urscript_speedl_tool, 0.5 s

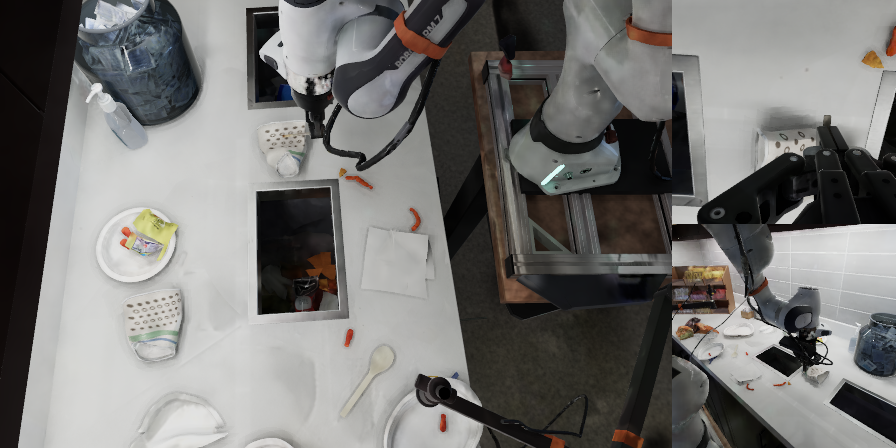R -40 816 509, -1 100 0, 13 1 -99, 4. Camera 904, 0 93 36, 100 0 0

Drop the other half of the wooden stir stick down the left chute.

speedl(in_tool([-0.041, 0.137, 0.030, 0.00, 0.00, -0.12]), a=5)
rq_move(255)
